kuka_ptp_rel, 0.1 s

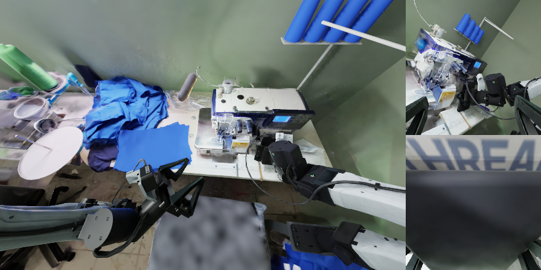R joints 42 84 30 5 34 30, 306 -255 70, 78 -6 -63, -4 -100 4, 97. L joints -87 88 23 79 -44 -24, 138 47 245, 73 -66 17, -63 -55 56, 97. Camera 62 -3 566, 50 8 -86, 9 -100 -4

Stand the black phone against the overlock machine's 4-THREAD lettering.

R: PTP_REL {A1 0.29, A2 -0.43, A3 -0.13, A4 -0.24, A5 0.18, A6 0.27}
R: GRIP(98.2)
L: GRIP(98.2)
